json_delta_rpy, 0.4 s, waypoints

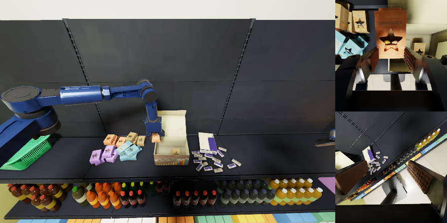R 246 -509 373, 55 -1 -83, -52 -78 -34, 75. L 517 70 159, 24 0 -97, 0 -100 0, 45. Base. Camera 14 -2 668, 85 0 -53, 0 -100 0

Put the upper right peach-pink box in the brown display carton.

{"right": {"position": {"x": 0.0, "y": -0.1, "z": -0.1}, "rotation": {"roll": 0.1, "pitch": 0.0, "yaw": -0.1}}, "left": {"position": {"x": -33.8, "y": -61.5, "z": -18.2}, "rotation": {"roll": 0.1, "pitch": 0.2, "yaw": -0.7}, "grip": 0.54}, "base": {"forward": 0.0, "left": 0.0, "turn_left": -0.2}}
